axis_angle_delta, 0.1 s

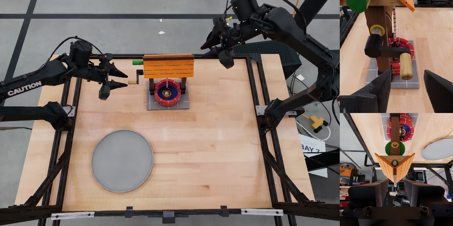R 168 -135 314, -2 77 -64, -100 -3 0, 32. L 120 166 196, 2 -87 -49, -100 -2 -1, 35. Camera -304 6 933, 36 -2 -93, -2 -100 2

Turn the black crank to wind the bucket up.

right position: 0.0 0.0 0.0; rotation: -0.80 -0.17 0.58 0.1; gripper: 3.2
left position: 0.0 -0.4 -0.3; rotation: 0.80 0.52 -0.29 0.3; gripper: 3.6
